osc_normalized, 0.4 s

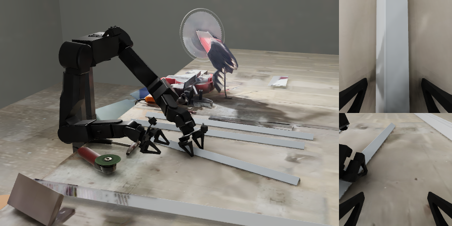R 434 -230 74, 92 -2 -39, -2 -100 1, 99. L 552 -97 16, 46 -12 -88, -27 -96 -1, 83. Camera 991 -1667 797, -32 88 -34, 94 34 0

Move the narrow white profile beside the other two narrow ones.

[0.000, 0.000, 0.000, 0.000, 0.000, 0.000, -0.99, 0.025, -0.006, -0.026, -0.014, 0.000, 0.003, 0.22]
